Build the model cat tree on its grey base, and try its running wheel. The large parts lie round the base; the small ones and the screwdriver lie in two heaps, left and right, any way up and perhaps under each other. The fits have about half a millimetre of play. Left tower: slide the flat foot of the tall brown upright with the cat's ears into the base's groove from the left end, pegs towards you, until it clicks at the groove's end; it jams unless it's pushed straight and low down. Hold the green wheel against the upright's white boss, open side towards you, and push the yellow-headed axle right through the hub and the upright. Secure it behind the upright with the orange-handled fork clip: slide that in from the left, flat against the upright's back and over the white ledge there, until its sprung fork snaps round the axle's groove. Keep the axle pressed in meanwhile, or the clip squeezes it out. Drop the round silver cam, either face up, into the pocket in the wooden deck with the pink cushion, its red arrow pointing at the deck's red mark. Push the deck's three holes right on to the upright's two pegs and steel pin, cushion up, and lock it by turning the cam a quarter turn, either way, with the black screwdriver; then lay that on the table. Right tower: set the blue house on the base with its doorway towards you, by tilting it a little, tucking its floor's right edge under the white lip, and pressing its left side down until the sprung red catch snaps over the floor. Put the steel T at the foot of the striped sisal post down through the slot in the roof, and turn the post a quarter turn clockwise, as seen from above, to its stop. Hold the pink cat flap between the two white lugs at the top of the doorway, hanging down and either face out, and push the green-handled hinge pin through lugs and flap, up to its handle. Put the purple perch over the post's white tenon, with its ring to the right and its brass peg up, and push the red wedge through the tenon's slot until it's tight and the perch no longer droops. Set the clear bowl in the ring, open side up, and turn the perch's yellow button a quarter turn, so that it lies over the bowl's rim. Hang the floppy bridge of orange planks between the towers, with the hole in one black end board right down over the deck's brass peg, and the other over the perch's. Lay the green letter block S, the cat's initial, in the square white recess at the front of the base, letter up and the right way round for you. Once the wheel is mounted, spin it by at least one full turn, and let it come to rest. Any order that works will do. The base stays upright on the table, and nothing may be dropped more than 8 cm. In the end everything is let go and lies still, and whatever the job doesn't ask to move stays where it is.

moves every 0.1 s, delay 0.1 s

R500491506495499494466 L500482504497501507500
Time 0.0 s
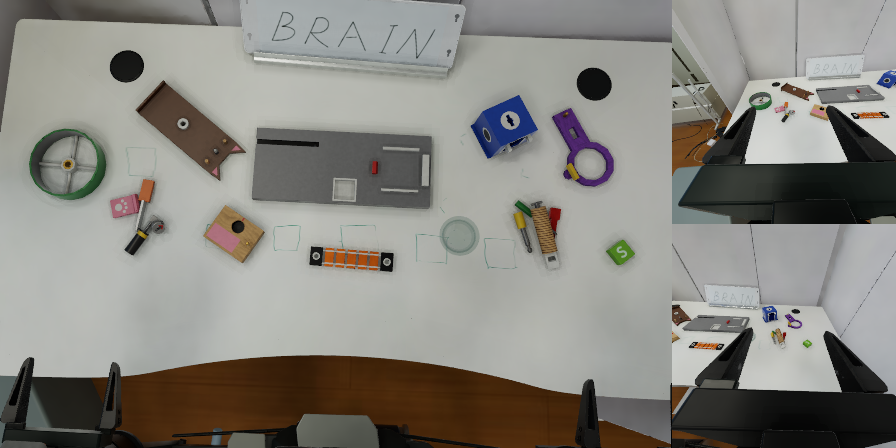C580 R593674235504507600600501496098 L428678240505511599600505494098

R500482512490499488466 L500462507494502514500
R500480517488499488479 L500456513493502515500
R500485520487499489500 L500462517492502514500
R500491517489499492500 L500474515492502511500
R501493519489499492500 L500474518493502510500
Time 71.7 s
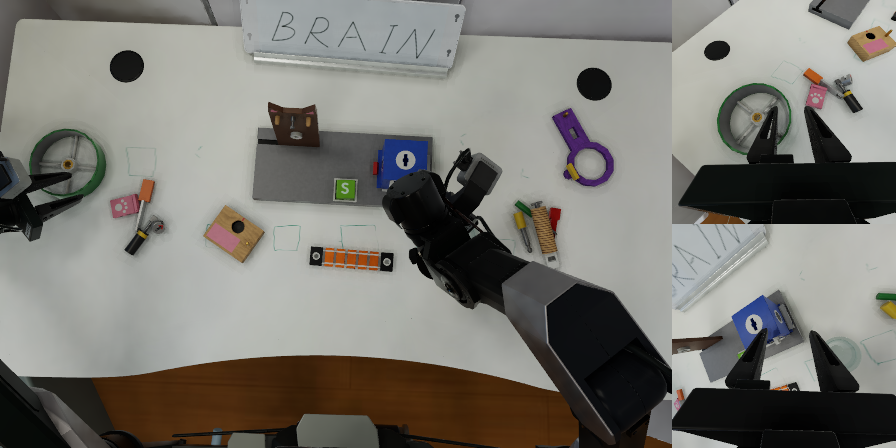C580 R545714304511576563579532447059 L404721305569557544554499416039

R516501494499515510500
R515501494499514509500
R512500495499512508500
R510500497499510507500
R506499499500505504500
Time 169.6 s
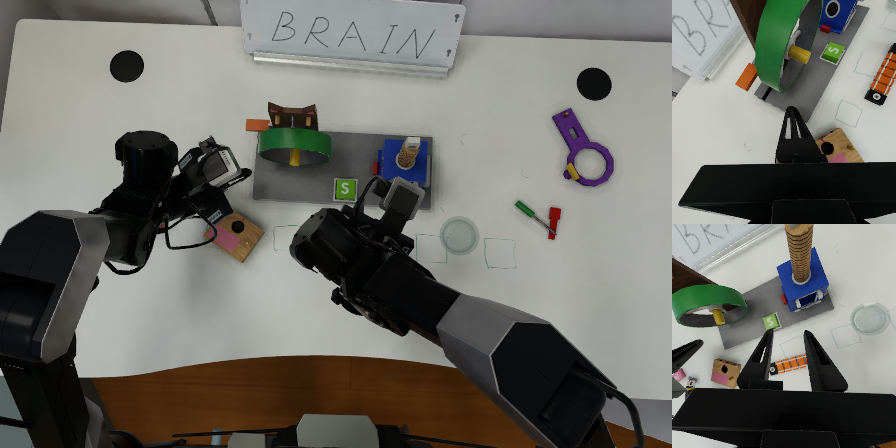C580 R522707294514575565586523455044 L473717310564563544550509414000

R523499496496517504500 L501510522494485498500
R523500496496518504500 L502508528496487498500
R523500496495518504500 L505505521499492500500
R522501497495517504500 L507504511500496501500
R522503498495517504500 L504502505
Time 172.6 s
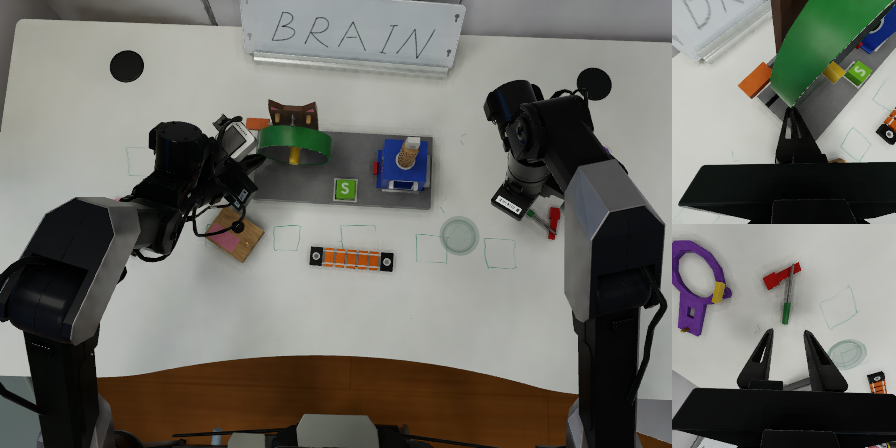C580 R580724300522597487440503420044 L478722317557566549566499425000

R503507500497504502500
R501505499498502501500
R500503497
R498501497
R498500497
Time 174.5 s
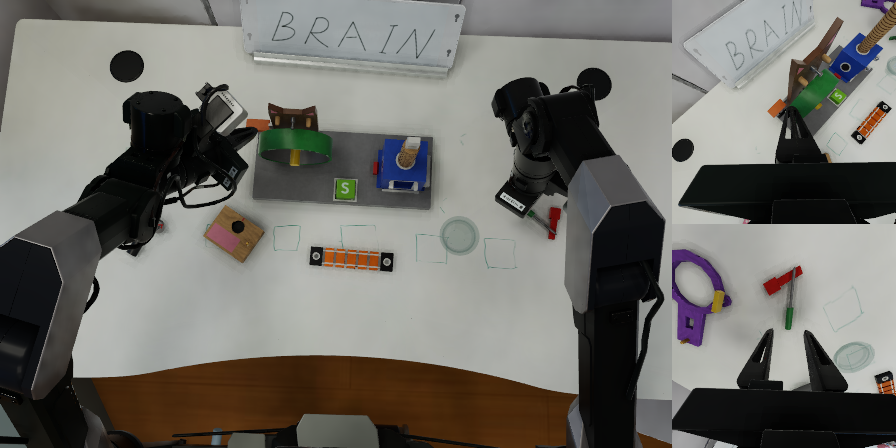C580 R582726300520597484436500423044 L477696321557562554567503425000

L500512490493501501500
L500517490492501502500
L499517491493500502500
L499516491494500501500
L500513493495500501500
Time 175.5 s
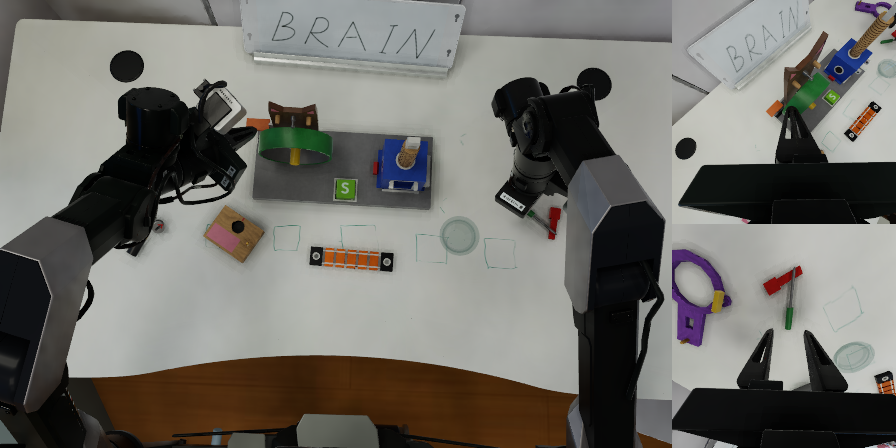C580 R582726300520597484436500423044 L477695319557564551566501425000

hold
hold
hold
hold
hold
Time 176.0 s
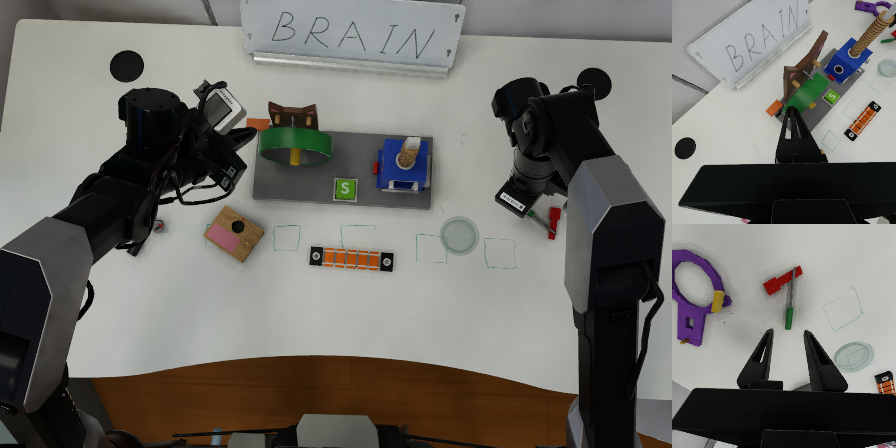C580 R582726300520597484436500423044 L477696318557564551566500425000

hold
hold
hold
hold
hold
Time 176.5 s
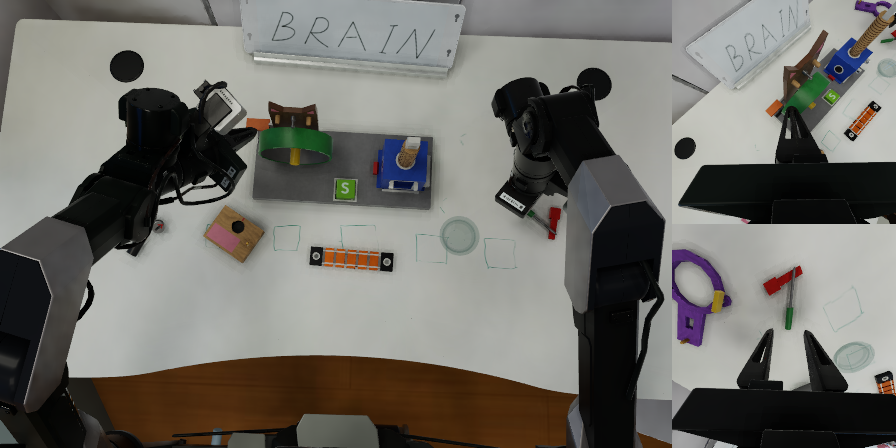C580 R582726300520597484436500423044 L478696318557564551566500425000

hold
hold
hold
hold
hold
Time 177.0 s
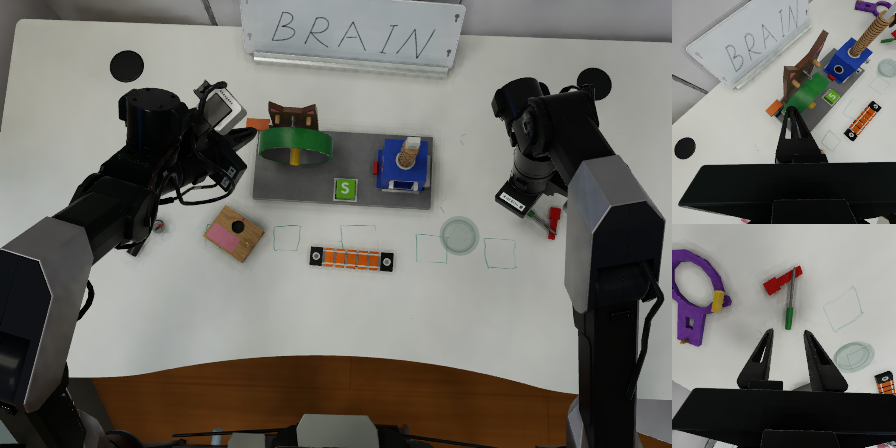C580 R582726300520597484436500423044 L478696318557564551566500425000

hold
hold
hold
hold
hold
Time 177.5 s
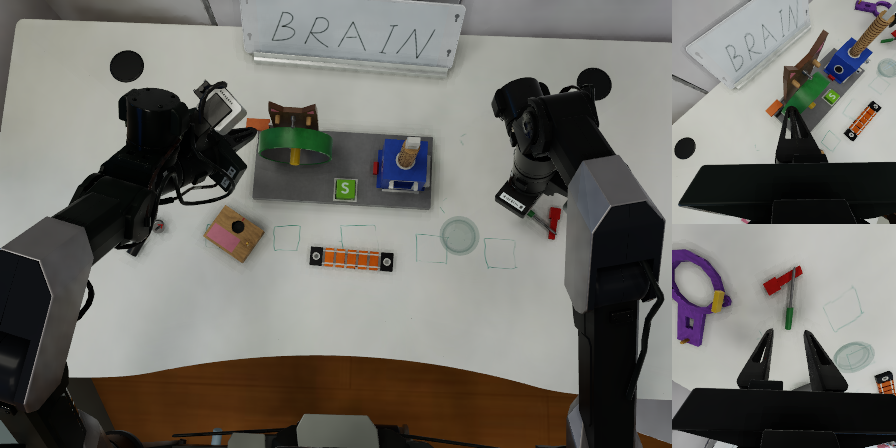C580 R582726300520597484436500423044 L478696318557564551566500425000

hold
hold
hold
hold
hold
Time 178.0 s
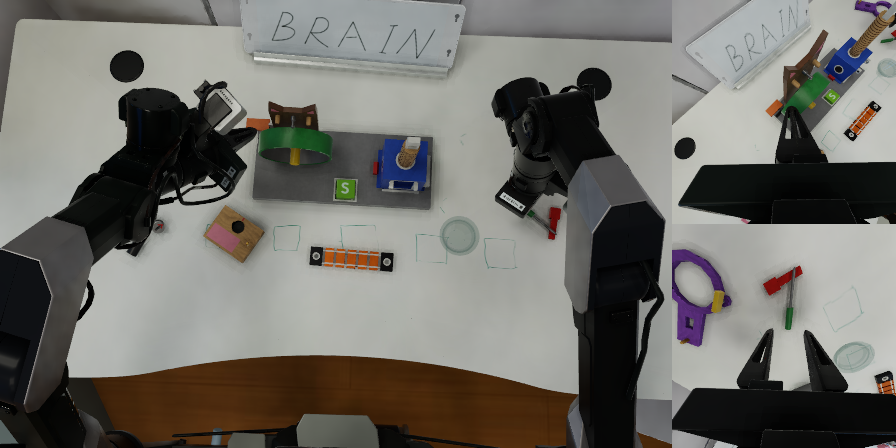C580 R582726300520597484436500423044 L478696318557564551566500425000

hold
hold
L490506492500492501540
L480513485500484503540
L475516478500482504540
L476511479502482504524
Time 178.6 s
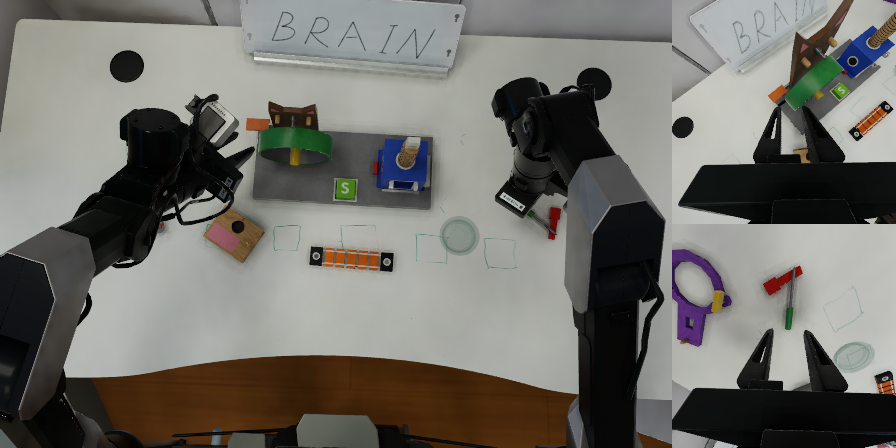C580 R582726300520597484436500423044 L472701315547567557576502436037

L476511479503481504511
L477513479502482503500
L476514478501482503500
L475514479501482504500
L476515479502482504500
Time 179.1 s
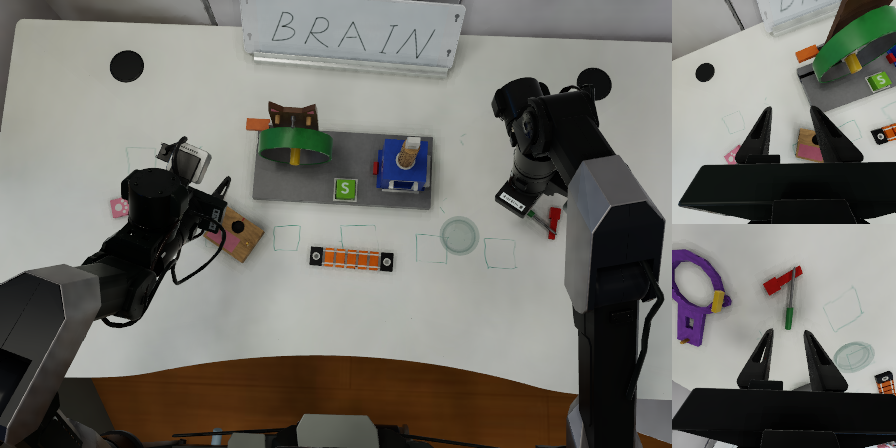C580 R582726300520597484436500423044 L459709306520567571593509465054

L477516479502482503500
L477517479501482503500
L476520479499482504500
L487513487499489503500
L489512488499491503500
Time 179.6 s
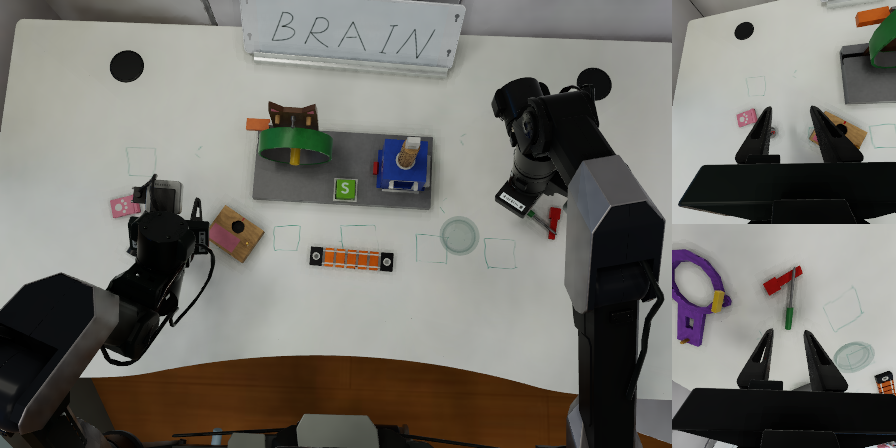C580 R582726300520597484436500423044 L446715297492565575599516497054

L486510488501489502500
L485512487500489502500
L491509492499494502500
L493507494499495502500
L493506494500494501500
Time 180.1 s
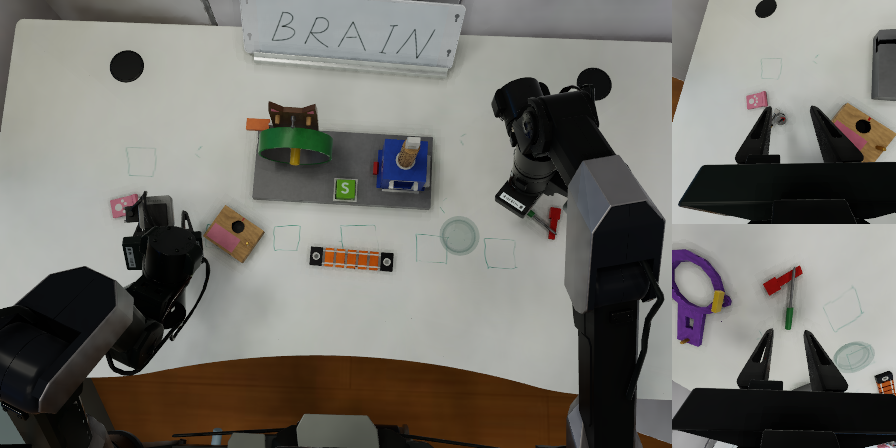C580 R582726300520597484436500423044 L441719293478565573597519512054

L493506494500494501500
L494505495500495501500
L494504495500496501500
L494504495500496501500
L494505496500496501500
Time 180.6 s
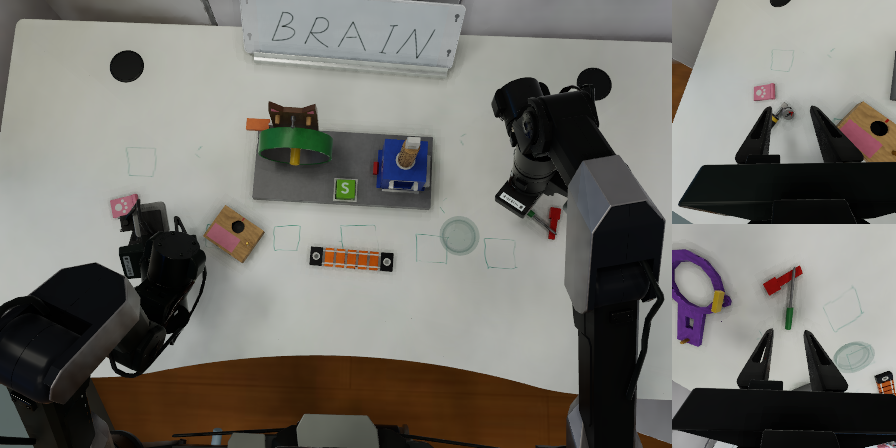C580 R582726300520597484436500423044 L437722290471564571596520521054

L495504496500496501500
L497503498
hold
hold
hold
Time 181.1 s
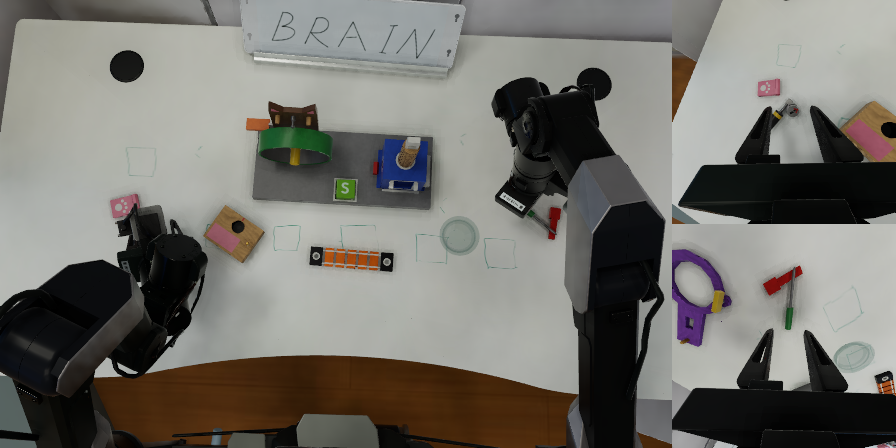C580 R582726300520597484436500423044 L436723289467564570594521525054

hold
L501502499496505503475
L501505498491510505475
L501507497489511505486
L499505499490510505500
L499504502493508504500
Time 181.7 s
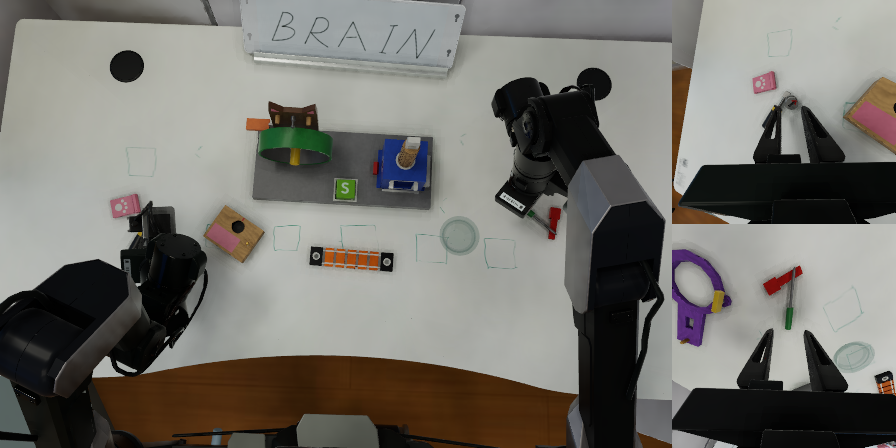C580 R582726300520597484436500423044 L436726287471570565595531508030

L499504503495505503500
L498506504497502501500
L498507505
L497508505
L497508505
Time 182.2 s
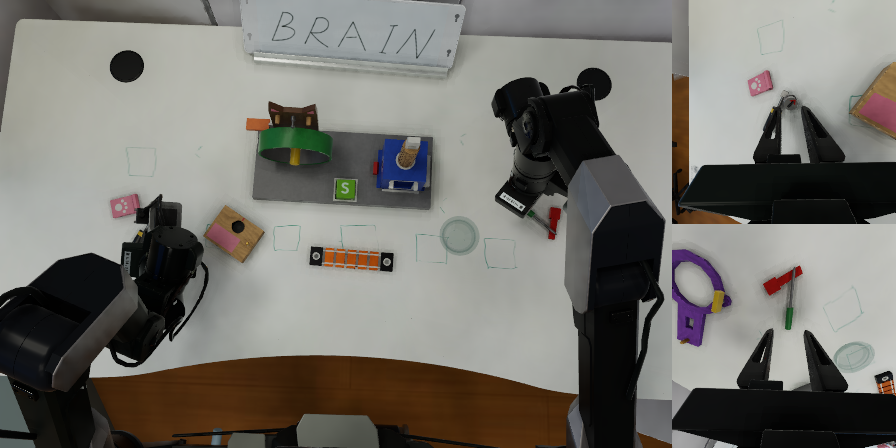C580 R582726300520597484436500423044 L436729288472573562594535500030

L497507506
L497507506
L498505505
L499502502
L499500502
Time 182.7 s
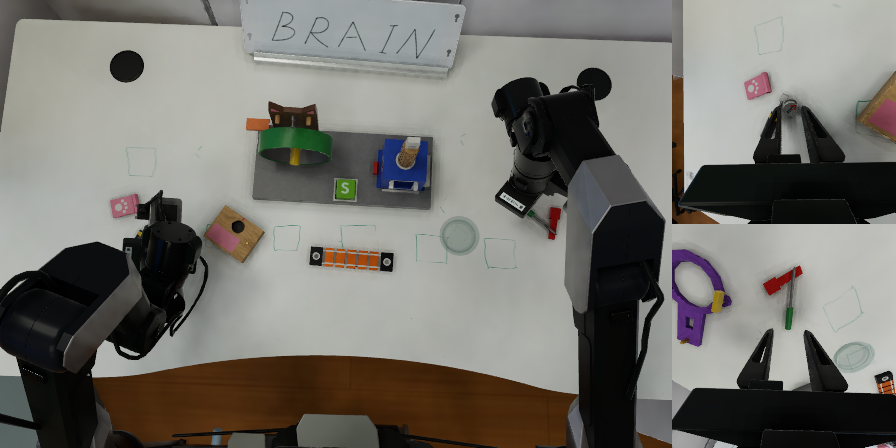C580 R582726300520597484436500423044 L435731290472573562594535500030

hold
L500500502501501500470
L500500502501501500470
L499500500500500500482
L499500499500500500482
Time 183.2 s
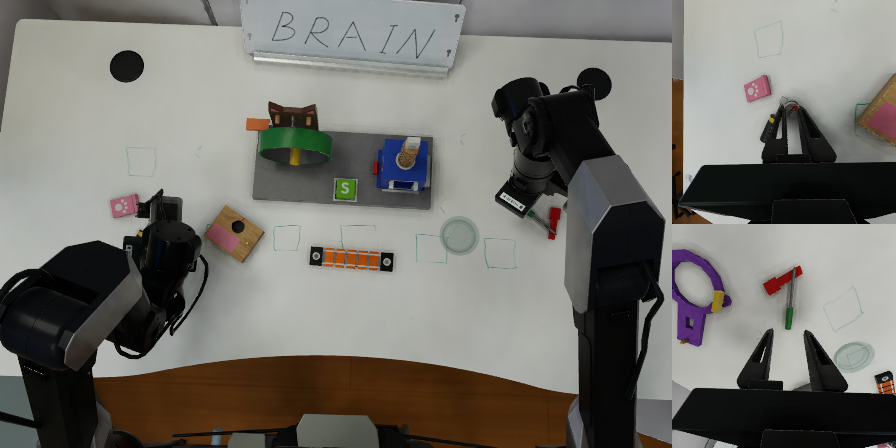C580 R582726300520597484436500423044 L435731291473573563594535500019

L500500500500500500482
L501492499
L502484498
L503476498
L505473501503500499490
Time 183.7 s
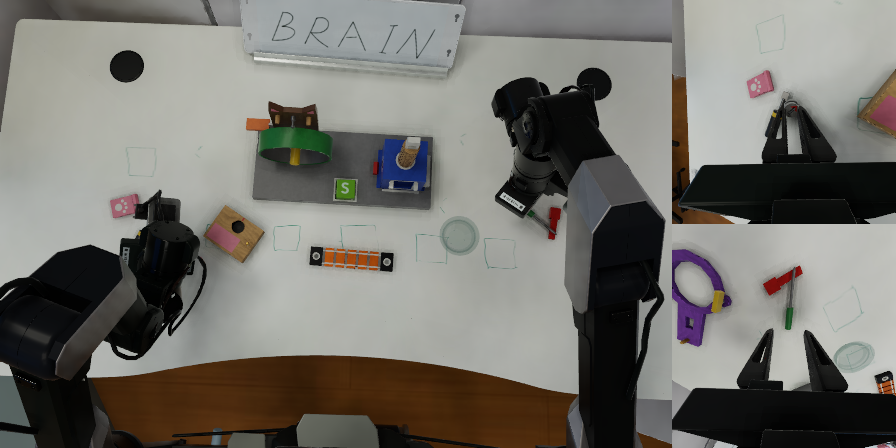C580 R582726300520597484436500423044 L434729289472574561593536499019

L504480502503500499490
L503489503
L501495501
L501498500
L501498500
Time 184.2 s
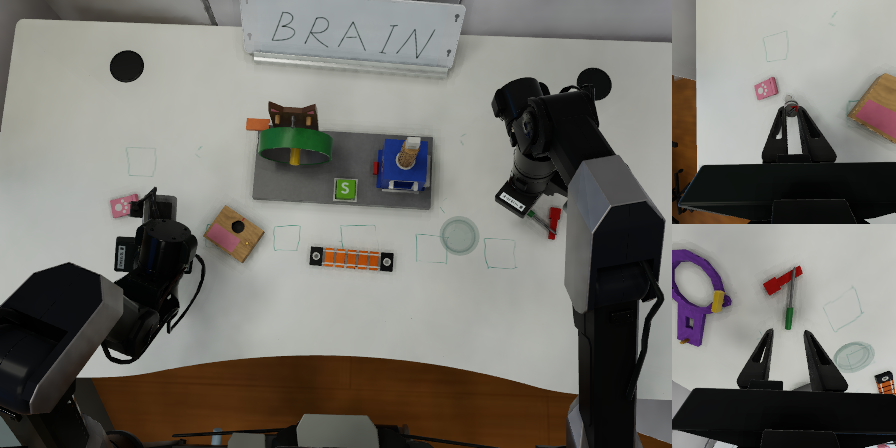C580 R582726300520597484436500423044 L435724289473573562594535500019

hold
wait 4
L513493501494497495490
L525485501489494491490
L535480509489494488490
L537483511490494487490
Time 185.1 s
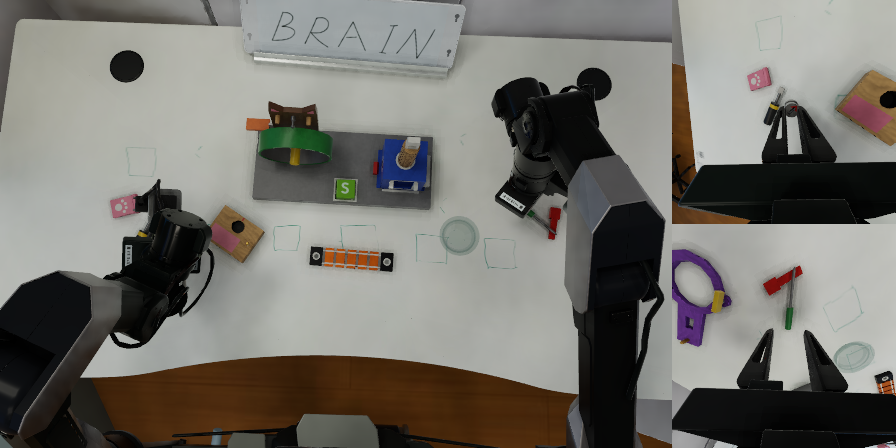C580 R582726300520597484436500423044 L441722287474582551596529503019

L535493508488494488490
L535500505487494488490
L533508504486494489490
L528512504487495491490
L521512503490496494490
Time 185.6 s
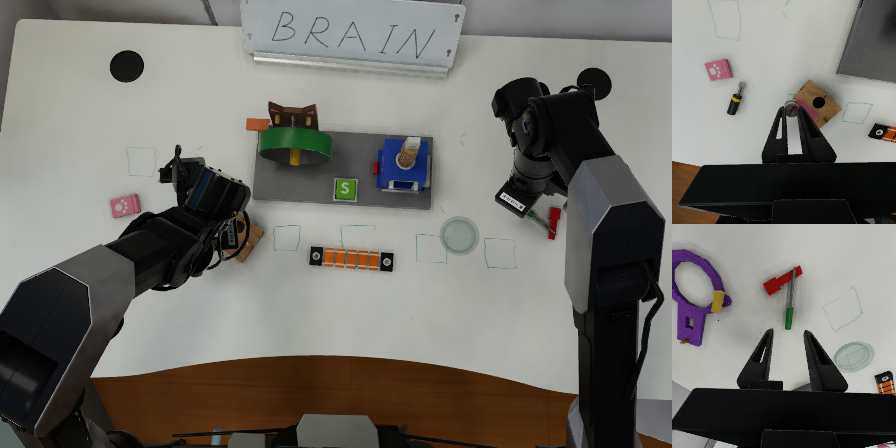C580 R582726300520597484436500423044 L457719290487595530599510511019

L516513501492497496490
L513513500494498496490
L511513500495498496490
L508511500495499497490
L507509500496499498490
